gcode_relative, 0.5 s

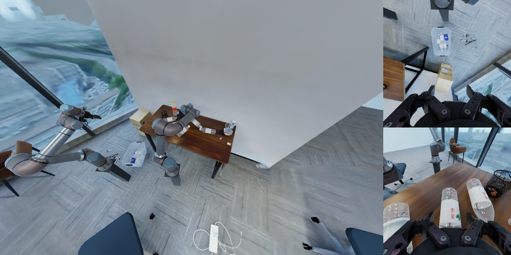R 554 -396 64, -24 59 -77, 93 37 0, 88. L 370 469 261, 48 0 -88, -2 100 -1, 87. Camera -422 -669 1125, 65 5 -76, 7 -100 0

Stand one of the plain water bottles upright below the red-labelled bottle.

T1 G91 G1 X-0.4 Y-0.1 Z-12.0 A0.0 B0.0 C0.0 S87.2
T2 G91 G1 X0.0 Y0.0 Z0.0 A0.0 B0.0 C0.0 S87.4
